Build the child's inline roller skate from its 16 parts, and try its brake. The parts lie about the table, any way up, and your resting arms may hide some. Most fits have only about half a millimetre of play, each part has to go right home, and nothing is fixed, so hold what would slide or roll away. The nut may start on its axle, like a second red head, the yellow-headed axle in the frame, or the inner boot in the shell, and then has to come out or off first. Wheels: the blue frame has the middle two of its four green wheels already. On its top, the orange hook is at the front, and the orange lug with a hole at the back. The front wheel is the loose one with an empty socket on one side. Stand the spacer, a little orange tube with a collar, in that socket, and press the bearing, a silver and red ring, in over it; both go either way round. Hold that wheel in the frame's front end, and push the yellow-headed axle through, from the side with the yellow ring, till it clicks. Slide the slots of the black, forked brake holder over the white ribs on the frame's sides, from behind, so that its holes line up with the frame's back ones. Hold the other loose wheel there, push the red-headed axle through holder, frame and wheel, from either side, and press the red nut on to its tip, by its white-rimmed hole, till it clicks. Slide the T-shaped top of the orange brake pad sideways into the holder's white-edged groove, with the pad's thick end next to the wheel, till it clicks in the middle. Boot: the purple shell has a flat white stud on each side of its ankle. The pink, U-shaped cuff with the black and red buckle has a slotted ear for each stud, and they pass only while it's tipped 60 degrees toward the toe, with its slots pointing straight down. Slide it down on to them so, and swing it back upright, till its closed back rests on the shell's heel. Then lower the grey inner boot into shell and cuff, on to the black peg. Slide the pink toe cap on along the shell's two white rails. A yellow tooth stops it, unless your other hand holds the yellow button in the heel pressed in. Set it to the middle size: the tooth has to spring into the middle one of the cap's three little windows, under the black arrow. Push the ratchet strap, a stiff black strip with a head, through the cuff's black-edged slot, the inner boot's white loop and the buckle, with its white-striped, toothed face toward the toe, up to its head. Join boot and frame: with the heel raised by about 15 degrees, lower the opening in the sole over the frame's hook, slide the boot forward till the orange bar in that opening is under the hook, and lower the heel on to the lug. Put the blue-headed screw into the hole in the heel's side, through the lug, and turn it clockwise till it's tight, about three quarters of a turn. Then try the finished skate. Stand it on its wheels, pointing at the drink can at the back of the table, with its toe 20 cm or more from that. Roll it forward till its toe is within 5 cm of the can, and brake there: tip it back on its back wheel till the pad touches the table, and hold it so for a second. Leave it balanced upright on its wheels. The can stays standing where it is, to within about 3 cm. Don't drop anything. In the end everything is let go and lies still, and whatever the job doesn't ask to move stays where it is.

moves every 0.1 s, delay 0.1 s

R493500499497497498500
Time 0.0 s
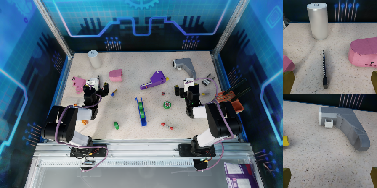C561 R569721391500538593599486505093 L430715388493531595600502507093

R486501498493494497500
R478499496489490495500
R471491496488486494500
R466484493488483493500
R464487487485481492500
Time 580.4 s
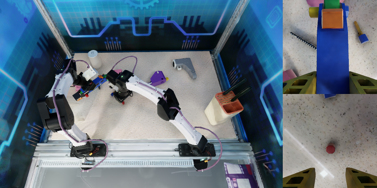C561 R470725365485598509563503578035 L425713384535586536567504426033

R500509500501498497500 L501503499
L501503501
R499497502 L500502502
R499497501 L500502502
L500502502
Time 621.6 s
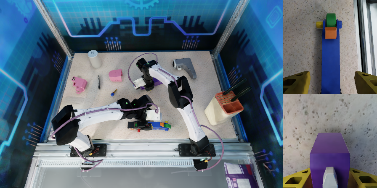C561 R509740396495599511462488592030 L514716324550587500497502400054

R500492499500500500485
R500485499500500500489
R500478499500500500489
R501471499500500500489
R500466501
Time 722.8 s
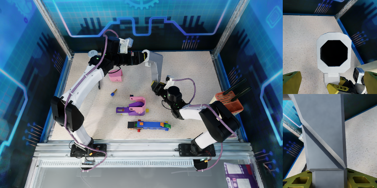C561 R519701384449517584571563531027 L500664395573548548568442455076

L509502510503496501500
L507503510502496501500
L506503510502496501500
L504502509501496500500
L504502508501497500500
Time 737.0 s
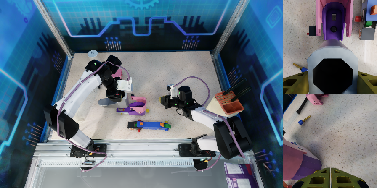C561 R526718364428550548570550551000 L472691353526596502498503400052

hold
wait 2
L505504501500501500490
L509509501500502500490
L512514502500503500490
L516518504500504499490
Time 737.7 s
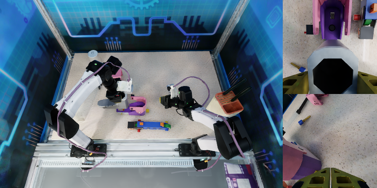C561 R526718364428550548570550551000 L472692352525597501497501400052

L518516506501503499490
L520513508503501498490
L521509508503501497490
L519507508503500497490
L518505508503500498490
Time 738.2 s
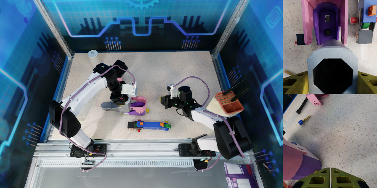C561 R526718364428550548570550551000 L476698351524597498494499400052

L519504507503500498490
L520504505503500498490
L520503506503500497490
L520502506503500497490
L520503506502500497490
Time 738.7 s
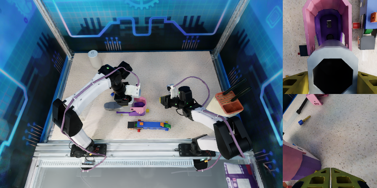C561 R526718364428550548570550551000 L481700351523597499494500400052

L523504506501500497490
L524504505501500496490
L524501506502500496490
L524499506503500495490
L525501505502501495490
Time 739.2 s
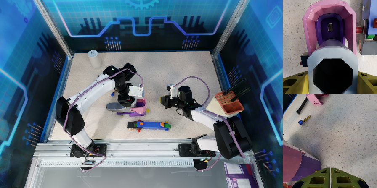C561 R526718364428550548570550551000 L484702351521598499495500400052

L525501505502501495490
L525501506502501495490
L524500506502501494490
L524499506502501494490
L524498506502501494490
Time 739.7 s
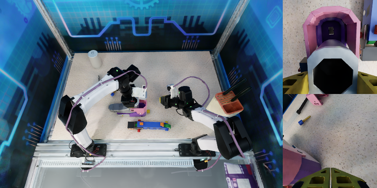C561 R526718364428550549570550551000 L488705350520598499496499400052

L521496506502502494490
L519494507503502494490
L516493507503501494490
L516492507503501494490
L516492507503501494490
L516492507503501494490
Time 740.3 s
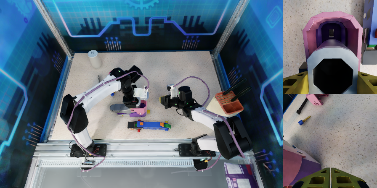C561 R526718364428550549570550551000 L490706350520598498496499400052

L513493506502501494490
L510495505502501495490
L506497505502500497490
L504498504
L502499504
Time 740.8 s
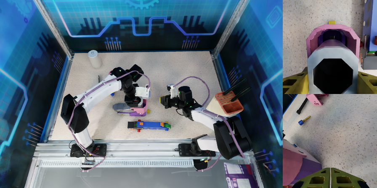C561 R526718364428550549570550551000 L493704351524597499495501400052

L501499502
hold
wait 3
L502502500500500499490
L504503501
L506504500
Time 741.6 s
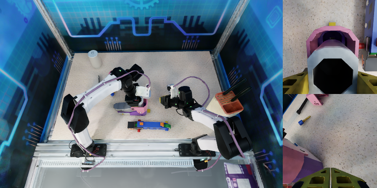C561 R526718364428550549570550551000 L494704352526597501495502400052

L507506499499500499490
L508507499
L507506498
L507506498
L506505498
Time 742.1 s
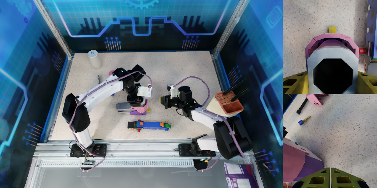C561 R526718364428550549570550551000 L497705353527596501495502400052

L504504498
L502502498
L500501498
L499501497
L499501497
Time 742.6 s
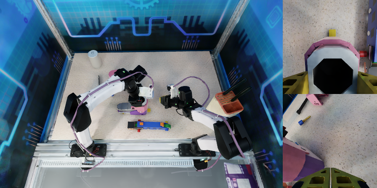C561 R526718364428550549570550551000 L498706353527596501495502400052

L499501497
L499501497
L499501497
L499501497
L499501498
L499501498
L499501498
L498501498
L498502499
L498503500500500500490
L497504500
L495506500
L495508500
L495509500
L495510499
L496510499
L496510499
L496510499
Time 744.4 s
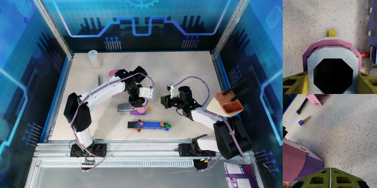C561 R526718364428550549570550551000 L498708353527596501495502400052

L495508499
L495507499
L495507499
L496507499
L495507499
L496507499
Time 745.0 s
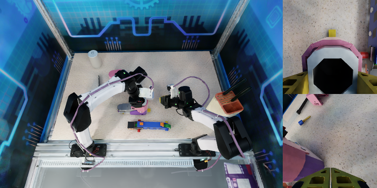C561 R526718364428550549570550551000 L498708353527596501495503400052

L496507499
L496507499
L496507499
L496507499
L496507499
L496507499
L496507499
L496503500
L497499500500500501490
L496499500
L495499500
L494500501
L493501501
L493502500
L492503500
L492503501
L492503501
L492503501
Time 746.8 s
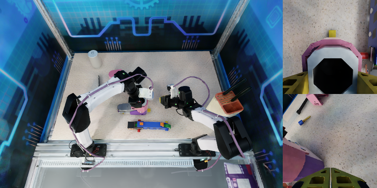C561 R526718364428550549570550551000 L498708352528596502496503400052

L492503501
L492503501
L493503501
L493503501
L493504500
L494504500
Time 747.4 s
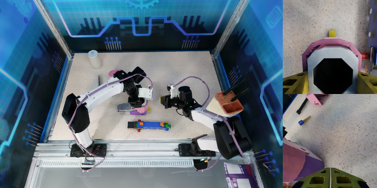C561 R526718364428550549570550551000 L498708352530595502496503400052

L494504500
L494504500
L494504500
L494504500
L494504500
L494504500
L494504500
L494504500
L498501501
L501498501
L502497502499500503490
L503496504499500504490
L503496504499500504490
L501495503500500504490
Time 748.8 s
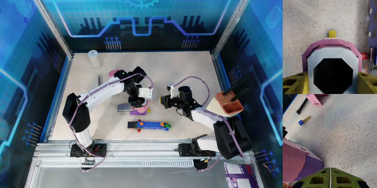C561 R526718364428550549570550551000 L498708353529596501495502400052

L500495502501500504490
L499497502501500504490
L500498502501500504490
L500500502
L500501501
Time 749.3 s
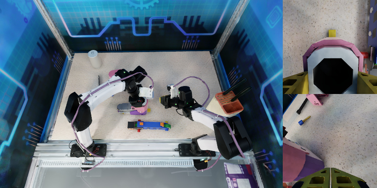C561 R526718364428550549570550551000 L498708353527596500495501400052

L501502501
L501504501
L501505501
L501505501
L501505501
L501505501
L500505501
L500505502
L499505502
L499504502
L499504502
L499504502
L499504502
L499504502
L499504502
L499504502
L499504502
L499504502
L500502502500500501490
L500500501500500500490
L500500501500500500514
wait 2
L503498497499500498491
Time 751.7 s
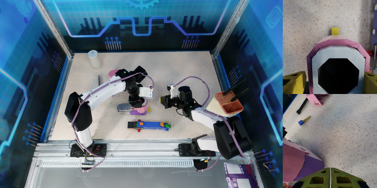C561 R526718364428550549570550551000 L498709354525597502496503400064

L503497496499500498491
L503497496498500498494
L503497496498500498495
L503497496499500498495
L503497496498500498514
L503497497
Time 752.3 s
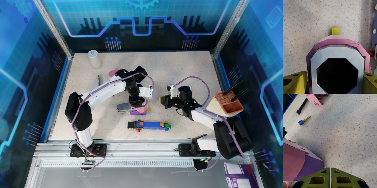C561 R526718364428550549570550551000 L498709354525597502496503400063

L503497497499500498495
L503497497499501498486
L502498497499501498492
L502498497
L502498497
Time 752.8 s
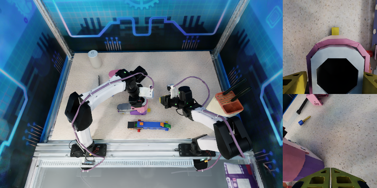C561 R526718364428550549570550551000 L498709354525597502496503400061

L502498497
L501491497
L498484497
L492477499500500499514
L486471500500500500515
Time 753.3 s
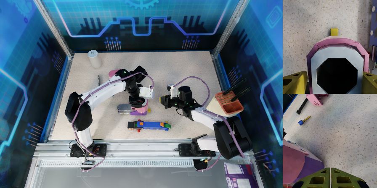C561 R526718364428550549570550551000 L498708353526596500495501400063

L481470502502500500509
L476470503
L478475504503499501500
L484478504504500500500
L489482504505500500500
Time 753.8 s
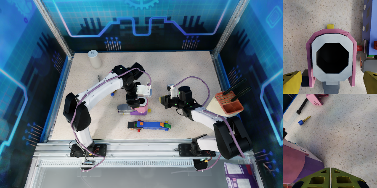C561 R526718364428550549570550551000 L495703352526596497495498400075

L490485504505500500500
L491485505505500499500
L491484505505500499500
L492486505505500500500
L495491504504500500500
